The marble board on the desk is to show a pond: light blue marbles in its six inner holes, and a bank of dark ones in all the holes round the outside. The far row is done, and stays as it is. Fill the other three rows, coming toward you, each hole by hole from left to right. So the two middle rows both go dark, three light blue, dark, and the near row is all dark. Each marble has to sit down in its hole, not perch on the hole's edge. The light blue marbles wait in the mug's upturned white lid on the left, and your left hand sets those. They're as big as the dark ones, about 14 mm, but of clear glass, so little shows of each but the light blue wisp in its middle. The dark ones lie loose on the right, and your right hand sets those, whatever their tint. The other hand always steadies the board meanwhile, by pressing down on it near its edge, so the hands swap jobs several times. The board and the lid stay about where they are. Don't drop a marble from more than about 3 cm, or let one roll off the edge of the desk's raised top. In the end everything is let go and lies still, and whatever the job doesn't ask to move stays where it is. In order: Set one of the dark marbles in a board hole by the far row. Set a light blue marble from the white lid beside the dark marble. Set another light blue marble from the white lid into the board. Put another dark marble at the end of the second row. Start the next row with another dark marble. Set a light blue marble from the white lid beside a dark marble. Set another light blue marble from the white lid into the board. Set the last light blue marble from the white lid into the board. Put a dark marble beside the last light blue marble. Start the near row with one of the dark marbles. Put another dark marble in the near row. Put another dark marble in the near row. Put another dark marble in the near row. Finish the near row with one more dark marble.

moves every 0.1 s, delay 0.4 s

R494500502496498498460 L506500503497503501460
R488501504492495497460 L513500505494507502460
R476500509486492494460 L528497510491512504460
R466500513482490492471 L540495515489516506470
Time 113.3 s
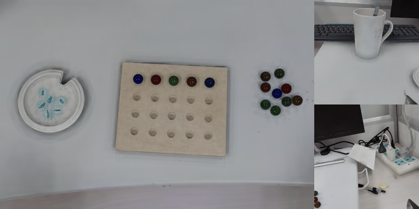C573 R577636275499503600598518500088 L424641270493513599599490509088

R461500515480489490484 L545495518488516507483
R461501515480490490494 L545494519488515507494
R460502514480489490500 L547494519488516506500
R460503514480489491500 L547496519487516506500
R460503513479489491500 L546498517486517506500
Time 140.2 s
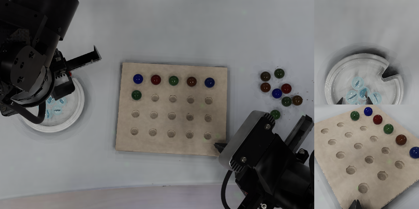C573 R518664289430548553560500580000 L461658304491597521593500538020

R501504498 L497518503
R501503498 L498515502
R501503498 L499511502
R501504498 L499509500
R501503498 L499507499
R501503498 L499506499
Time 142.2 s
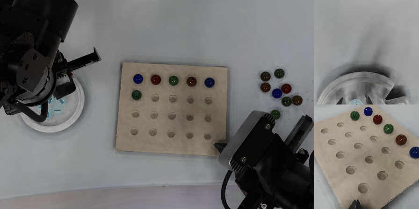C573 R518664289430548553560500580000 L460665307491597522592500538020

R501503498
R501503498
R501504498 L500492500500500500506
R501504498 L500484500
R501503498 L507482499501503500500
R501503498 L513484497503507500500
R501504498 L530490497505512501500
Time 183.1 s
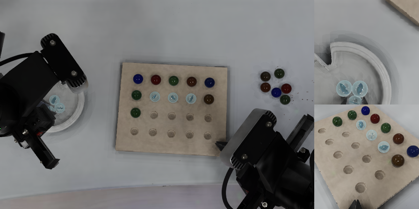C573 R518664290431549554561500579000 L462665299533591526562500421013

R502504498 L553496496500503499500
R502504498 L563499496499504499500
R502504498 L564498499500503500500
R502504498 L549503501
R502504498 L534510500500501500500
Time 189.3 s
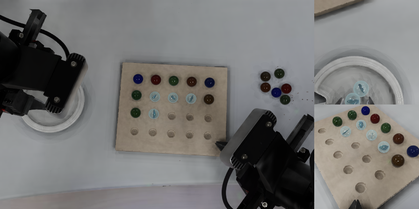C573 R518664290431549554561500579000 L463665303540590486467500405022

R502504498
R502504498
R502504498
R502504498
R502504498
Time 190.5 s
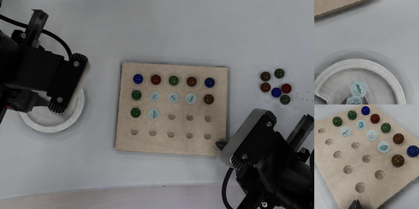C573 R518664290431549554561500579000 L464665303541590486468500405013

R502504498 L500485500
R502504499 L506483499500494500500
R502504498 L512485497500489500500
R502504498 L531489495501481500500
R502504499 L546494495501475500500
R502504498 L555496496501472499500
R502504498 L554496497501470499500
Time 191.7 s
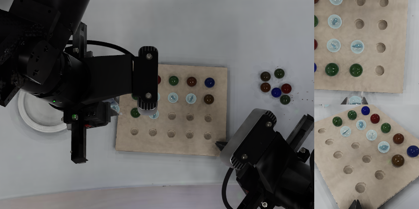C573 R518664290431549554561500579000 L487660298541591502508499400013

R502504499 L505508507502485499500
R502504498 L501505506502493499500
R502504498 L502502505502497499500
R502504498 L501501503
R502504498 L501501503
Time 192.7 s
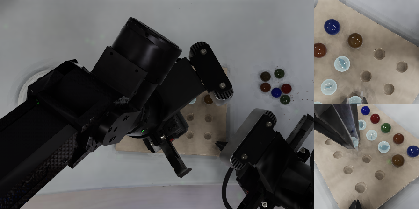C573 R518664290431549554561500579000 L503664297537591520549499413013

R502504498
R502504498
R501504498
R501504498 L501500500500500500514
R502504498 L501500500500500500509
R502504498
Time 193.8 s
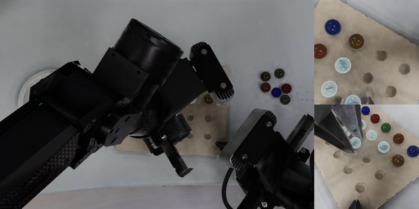C573 R518664290431549554561500579000 L503665298536591521550500413022

R502504498 L493480500500503499500
R502504498 L487482501501505499500
R502504498 L469490502500509500500
R502504498 L455495503500511500500
R502504498 L444499502500513500500
R502504498 L443499502500514499500
R502504498 L445498501501515499500
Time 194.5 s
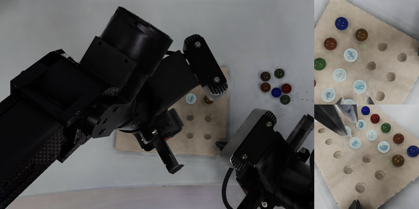C573 R518664290431549554561500579000 L498659298537591520546500411022

R502504499 L447498500501515499500
R502504498 L462499499500513499500
R502504498 L476499497500511499500
R502504498 L492498497500508498500
R502504498 L499498498500504498500
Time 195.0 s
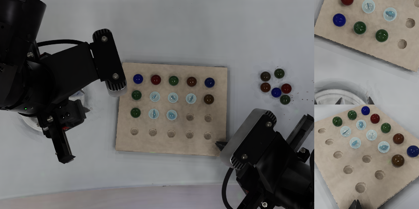C573 R518664290431549554561500579000 L472659301539591514532500405022

R502504498 L503498498500502498500
R502504498 L502498498
R502504498 L502499499
R502504498 L502499499
R502504498 L502499499
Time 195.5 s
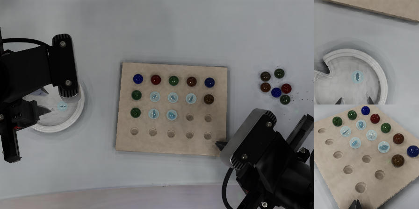C573 R518664290431549554561500579000 L462659300540591510522501403022

R502504499
R502504498
R502504498
R502504498 L504505501
R502504498 L507510502
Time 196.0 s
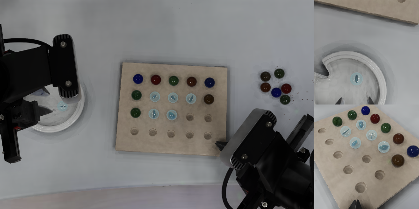C573 R518664290431549554561500579000 L463659300541591510521501402022

R502504498 L509514503
R502504498 L509515504
R502504498 L506512504
R502504498 L504509503
R502504499 L502506502
R502504498 L501505502
R502504498 L500504501
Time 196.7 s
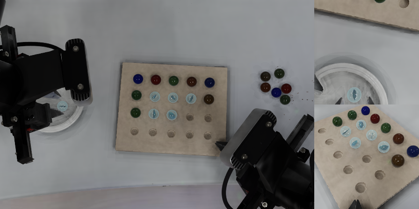C573 R518664290431549554561500579000 L466663301542590509520500402022

R502504498 L500503501
R502504498 L500502501
R502504499 L500502501
R502504498 L500502501
R502504498 L500502501
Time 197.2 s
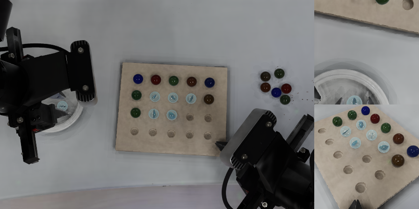C573 R518664290431549554561500579000 L467665301542590509521500402022

R502504498
R502504498
R502504498
R502504498
R502504499 L500500500499501500487
R502504498 L500500500499501500487
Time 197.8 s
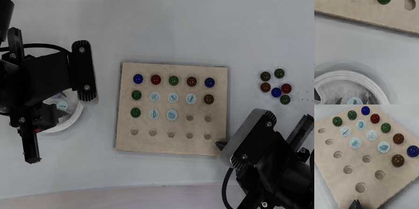C573 R518664290431549554561500579000 L467665301541590509521501402022

R502504498 L500500500500500500493
R502504498 L499499499
R502504498 L499499499
R502504499 L500500499
R502504498 L499492499500500500506
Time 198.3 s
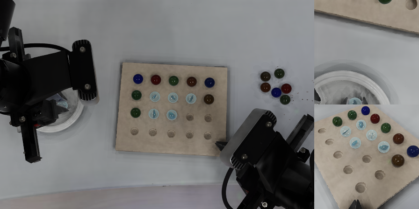C573 R518664290431549554561500579000 L467665301541591509521500402013

R502504498 L499484499
R502504498 L507481500500501498500
R502504498 L514483500501501497500
R502504498 L534491496501503494500
R502504498 L550494494501503491500
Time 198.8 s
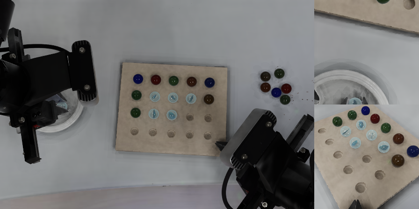C573 R518664290431549554561500579000 L467663301541591508521499402013

R502504498 L561495495502503489500
R502504498 L561498496501502489500
R502504498 L561498497501502490500
R502504498 L561497498501502489500
R502504498 L548502500501501489500
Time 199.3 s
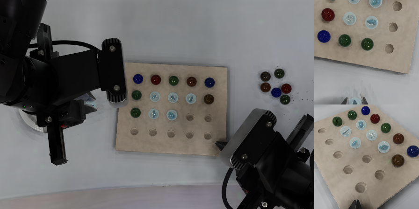C573 R518664290431549554561500579000 L483659299549587508516500401013

R502504498 L535507503501500490500
R502504499 L520509503501500493500
R502504498 L512509500501501495500
R502504498 L507505498501502496500
R502504498 L505502500501501497500
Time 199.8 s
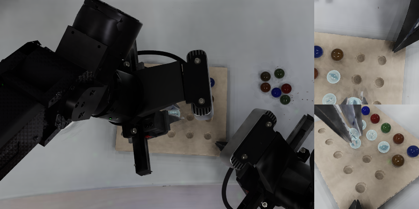C573 R518664290431549554561500579000 L506661297559580507512500401013

R502504498 L504500501
R502504499 L504500500
R502504499 L503500500
R502504498 L503500500
R502504498 L502499500
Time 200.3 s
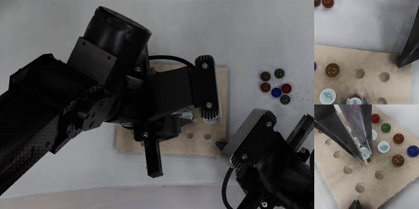C573 R518664290431549554561500579000 L509664297563577508512500401013

R502504498 L502499500
R502504498 L502500500
R502504498 L502500500
R502504498
R502504498
R502504498
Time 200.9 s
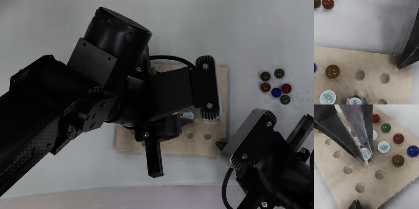C573 R518664290431549554561500579000 L509665297564577508512501401013

R502504498
R502504498 L500500500500500500514
R502504498 L500500500500500500509
R501504498
R501504498
R502504498
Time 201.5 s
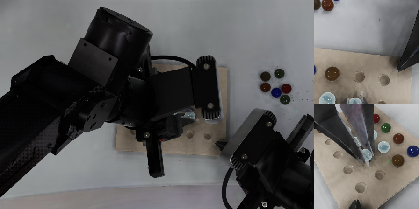C573 R518664290431549554561500579000 L510665297564576508511500401017

R502504498
R502504498 L499491500
R502504499 L498483500
R502504498 L493480504500499498500
R502504498 L488481508501498495500
R503494498 L476489519501495492478
R504483497 L467495528502494490478
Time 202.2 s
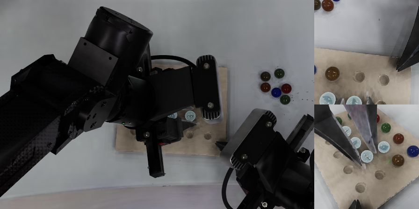C573 R518664290431549554561500579000 L510663297564577507511500401022

R506478500497504498521 L463498534503494488491
R506474506498507498521 L464498534504495488500
R512479515495511495514 L473507526504495488500
R517486519491515493500 L480515519504495488500
R523490521489517492500 L491515510503497491500
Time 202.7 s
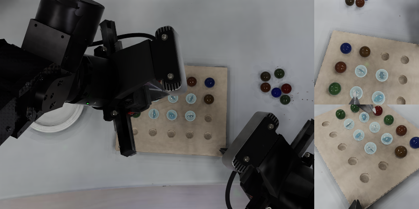C573 R521664287434556551562503578006 L497659307572568514520499402000

R526491523490517492500 L497511506502498494500
R526492524489517492500 L501506503502499497500
R525492524489517491500 L500505502
R525492523490517491500 L498505501
R525493522490517491500 L497505500
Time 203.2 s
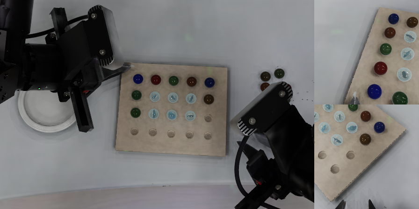C573 R530661292455574550578505563020 L489665315580555522527500404000

R518492518493514494500 L497505500
R511492515496511496500 L497505500
R503491512500507499500 L497505500
R500490511503504501500 L497505500
R498490511505502502500 L497505500
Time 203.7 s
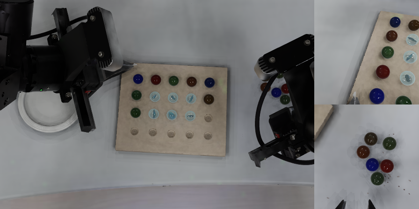C573 R542662299481590538591502541020 L489665315582553523527501404000

R497490512506501502500 L498504500
R496490513506501502500 L498504500
R496489513506501502500 L498504500
R497491510505501502500 L498504500
R498495506503501501500 L499504499
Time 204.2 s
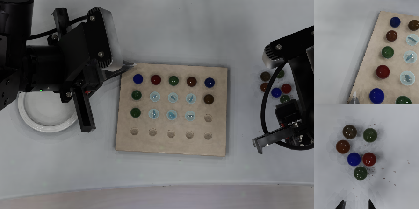C573 R544662299486593534593501537020 L489665315582553523527501404000

R499497503 L499503499
R500497502 L498503500
R500498501 L498503500
L499503499
L499503499
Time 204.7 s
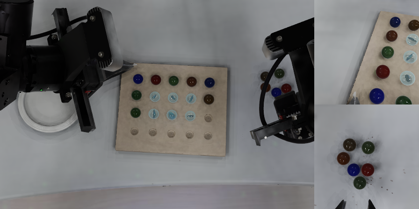C573 R543660302485591538593500536020 L489665315582553523527501404000

L498503500
L498503500
R500505503 L499503499
R500511506 L499503499
R500516507 L499503500
R499517505 L498503500
R499514503 L498503500
R499511502 L499503499
R500509501 L499503499
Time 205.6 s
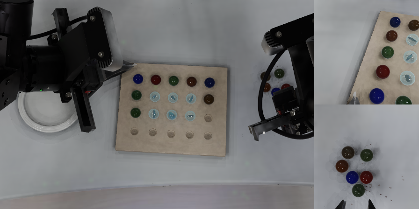C573 R543662304485590540594500535020 L489665315582553523527501404000

R500507500 L499503500
R500506498 L499503500
R500505498 L498503500
R500505498 L498503500
R500505498 L499503499
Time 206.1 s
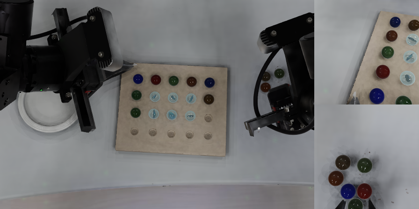C573 R542665306485590540594500535020 L489665315582553523527501404000

R500505498 L499503499
R500503498 L499503500
R500502498 L499503499
L498503500
L498503500
L499503500
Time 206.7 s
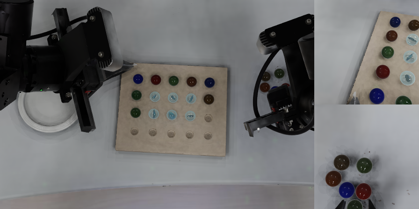C573 R542666306485591540594500535020 L489665315582553523527501404000

L499503499
R500500500500500500489 L499503499
R500500500500500500489 L499503500
R500500500500500500494 L498503500
L498503500
L499503499
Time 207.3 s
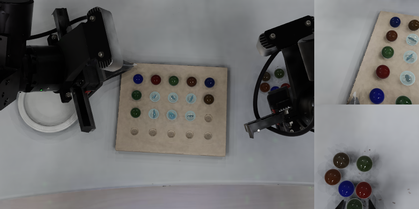C573 R543666305485591539594500535015 L489665315582553523527501404000

L499503499
R500490500500500500505 L499503500
R500481500 L498503500
R493478499501498500500 L498503500
R487481496501496500500 L499503499
R472490491500493500500 L499503499
R459495489500490500500 L499503500
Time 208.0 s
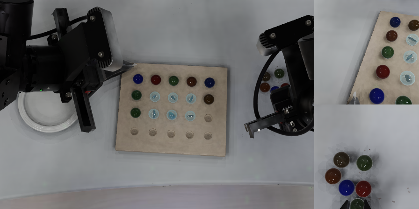C573 R543664305485591539594500535013 L489665315582553523527501404000

R452498488500490500500 L499503500
R453500488499491500500 L499503500
R465505492500493500500 L498503500
R476510496500494499500 L498503500
R487511499500495499500 L499503499
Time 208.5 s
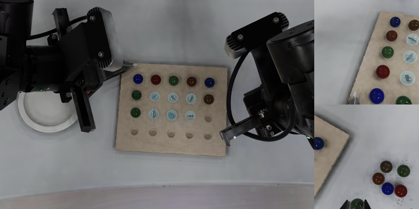C573 R530659302480590538589500546013 L489665315582553523527501404000

R494509500501496500500 L499503499
R496505501 L499503500
R498504500 L498503500
R499502500 L498503500
R499501500 L499503499
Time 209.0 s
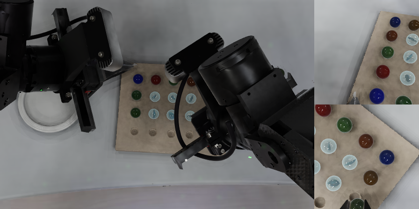C573 R517664299476591534583500556013 L489665315582553523527501404000

L499503499
L499503500
L499503500
L498503500
L498503500
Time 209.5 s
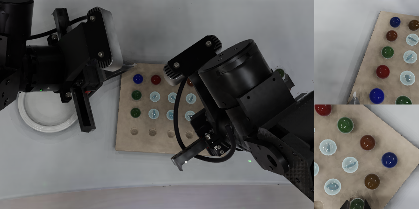C573 R516665299476591535582500557013 L489665315582553523527501404000

L499503499
R500499500500500500514 L499503499
R500499500500500500509 L499503500
L498503500
L498503500
L499503500
L499503499
R501492499 L499503499
R501483499 L499503500
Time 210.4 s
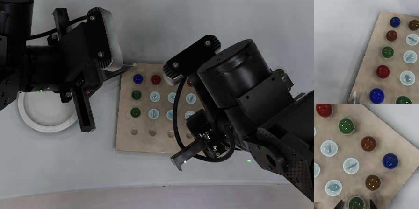C573 R516665299476591535582500557022 L489665315582553523527501404000

R507482502500496500500 L498503500
R513484505500492500500 L498503500
R531493514500486499500 L499503499
R546498522501481499500 L499503499
R554501526501478499500 L498503500
R552502526501475500500 L498503500
R538503517500478500500 L499503499
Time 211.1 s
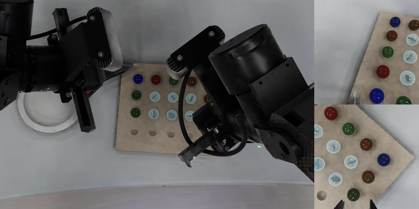C573 R521659301473591531576501564022 L489665315582553523527501404000

R524502510500483500500 L499503499
R508501502499489500500 L499503500
R501501498499495501500 L499503500
R499501497 L498503500
R499501498 L498503500
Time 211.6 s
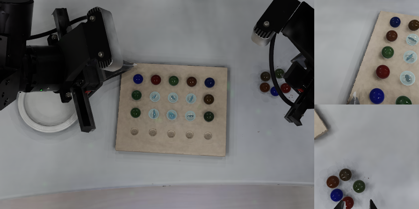C573 R543659313466591525558499582022 L489665315582553523527501404000

L499503499
R499500498 L499503499
L499503500
L499503500
L498503500
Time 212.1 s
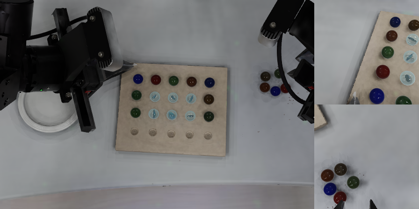C573 R544659314464591522552500585022 L489665315582553523527501404000

L498503500
L499503499
R496506501 L499503499
R492511502 L499503500
R490514504 L498503500
R492514505 L498503500
R495511505 L499503499
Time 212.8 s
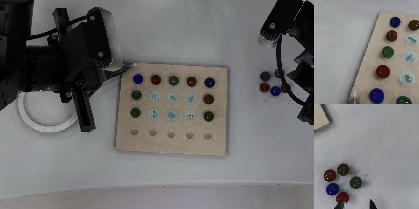C573 R544660313464591521552500586022 L489665315582553523527501404000

R498508505 L499503499
R499506504 L499503500
R500504503 L499503500
R500503502 L498503500
R501502502 L498503500
